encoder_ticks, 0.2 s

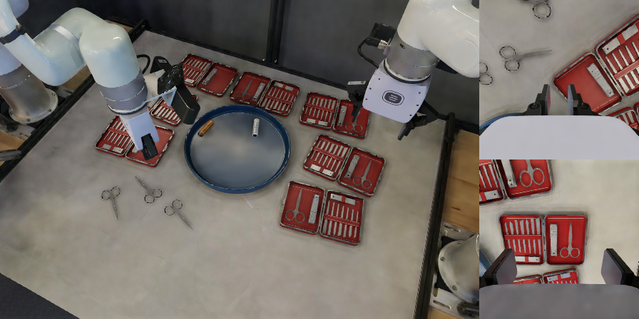R joints -15 -25 -20 25 -13 48 72, 177 -286 128, 1 0 -100, -9 -100 0, 89. L joints -4 -1 -1 33 0 31 -59, -28 162 62, 0 0 -100, 56 83 0, 24. Camera -358 -215 703, 50 23 -83, 40 -91 -1
1876,1759,1825,2328,1898,2596,2871,89,2008,2038,2032,2421,2048,2402,1379,24

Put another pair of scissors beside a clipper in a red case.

1876,1759,1825,2328,1898,2596,2871,89,1991,2115,2009,2518,2057,2423,1578,24
